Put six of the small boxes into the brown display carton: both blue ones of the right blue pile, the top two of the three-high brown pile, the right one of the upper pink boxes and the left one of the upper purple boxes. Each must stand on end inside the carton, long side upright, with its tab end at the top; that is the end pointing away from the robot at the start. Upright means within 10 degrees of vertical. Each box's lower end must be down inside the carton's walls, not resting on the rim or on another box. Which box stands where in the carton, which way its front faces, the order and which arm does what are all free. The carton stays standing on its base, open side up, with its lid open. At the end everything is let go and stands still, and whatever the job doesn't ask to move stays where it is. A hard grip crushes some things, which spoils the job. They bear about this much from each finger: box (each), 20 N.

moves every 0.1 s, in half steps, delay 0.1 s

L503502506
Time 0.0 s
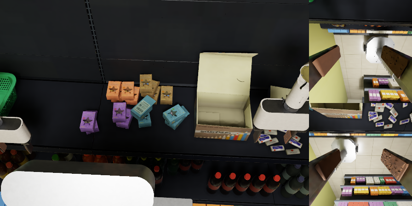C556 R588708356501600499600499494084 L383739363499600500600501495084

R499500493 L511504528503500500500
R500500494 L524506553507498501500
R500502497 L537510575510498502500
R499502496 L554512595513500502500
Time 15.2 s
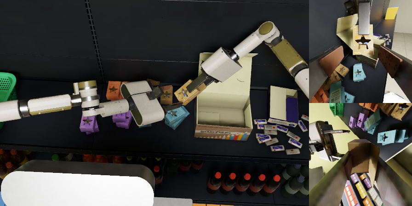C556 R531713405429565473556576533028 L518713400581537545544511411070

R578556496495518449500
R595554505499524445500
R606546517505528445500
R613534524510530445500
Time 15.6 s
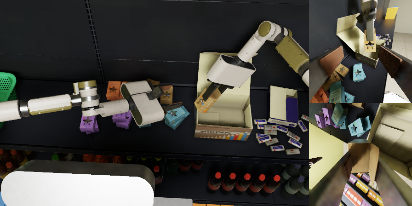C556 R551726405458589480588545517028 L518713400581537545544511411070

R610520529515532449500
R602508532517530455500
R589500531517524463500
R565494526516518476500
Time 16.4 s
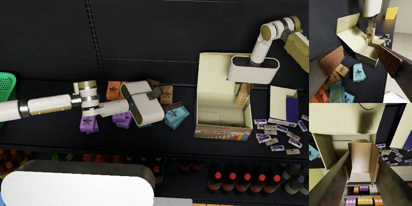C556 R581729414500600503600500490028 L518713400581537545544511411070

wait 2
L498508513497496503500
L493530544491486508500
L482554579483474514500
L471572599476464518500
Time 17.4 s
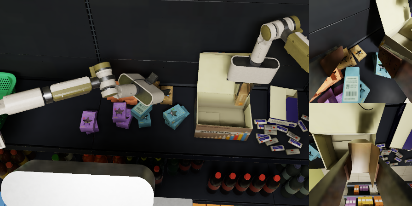C556 R581729414500600503600500490028 L505737429547567557576501435070

L447558529467458518500
L457542511472466514500
L473528501479474510500
L484516498487484507500
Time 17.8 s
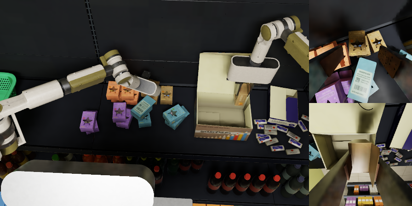C556 R581729414501600503600500490028 L494749435521584549592500461070

L497504497496496501500
hold
hold
hold
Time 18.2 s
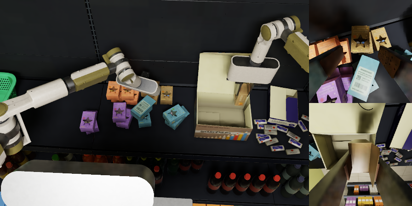C556 R581729414501600503600500490028 L492750434518587547594500465070

hold
R496504499 L500508506
R493508499 L500516511500502500500
R492510497 L503520511
R490510496 L504520510
R494518497 L504520510
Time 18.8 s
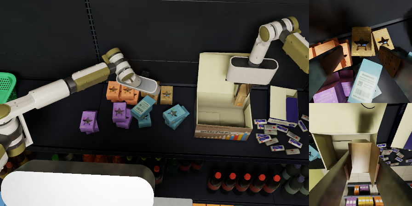C556 R580730414501600503599500490028 L493753437518586547593500464070

R499524499 L504520510
R499526499 L506522509499500501495
R499526499 L506520509499500501495
R499526499 L506520509500500500495
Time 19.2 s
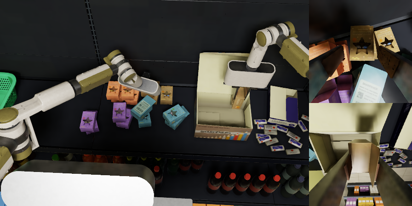C556 R579735414501600503599500490028 L493757439518587546593500464067

R500528500 L506520509500500500495
R500528500 L504512504500500500495
R499526499 L503502500500500500495
R500526497 L500500500500500500495
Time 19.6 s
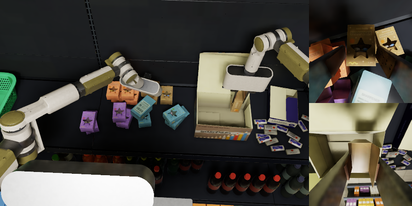C556 R580740414501600503599500490028 L494760441518587546593500464061

R500526497 L500500500500500500495
R499526499 L500500500500500500495
R500526500 L500500500500500500495
R500528500 L500500500500500500495
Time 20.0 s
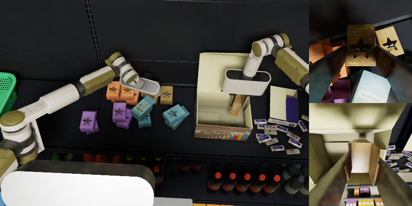C556 R579746414501600503599500490028 L494760441518587546593500464054

R499528499 L500500500500500500495
R500526497 L500500500500500500495
R500526497 L500500500500500500495
R499526499 L500500500500500500495
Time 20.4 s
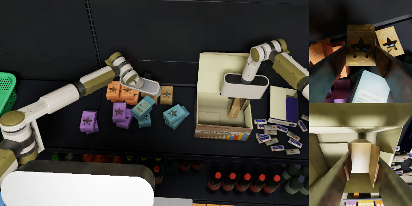C556 R580752414501600503599500490028 L494760441518587546593500464049

R500526500 L500500500500500500508
R500522500 L503488500
R499516499 L506478500
R499512499 L506474500
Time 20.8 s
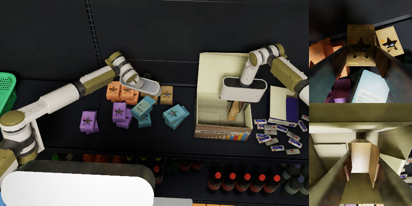C556 R580757414501600503599500490028 L494759441518587546593500464048

R501510499 L506474500
R500504500500498500516 L507472499
R500502500500498500516 L507472499
R500490500 L507474499
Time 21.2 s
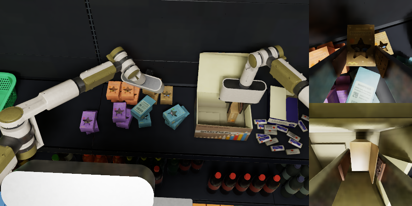C556 R580758414501600503600500490042 L496753440518587546593500464048

R500478500 L507474499
R500474500 L509474497504506499500
R500474500 L510474496509510497500
R500474500 L506476494510510496500
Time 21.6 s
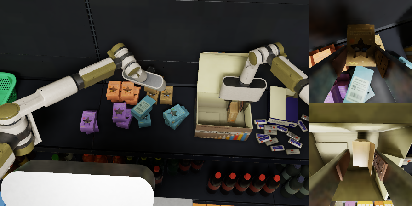C556 R579755414501600503600500491044 L498748439519586547593500462048

R500474500 L506476494510510496500
R501472501500500500512 L504476493509510497500
R501472501500500500512 L506476492509512497500
R499474501 L507476490510512496500
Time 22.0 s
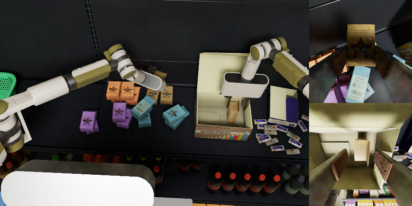C556 R579749414501600503600500491055 L500742437526582551589501454048

R499474501 L506478489510510496500
R501484501 L501488493504506499500
hold
hold
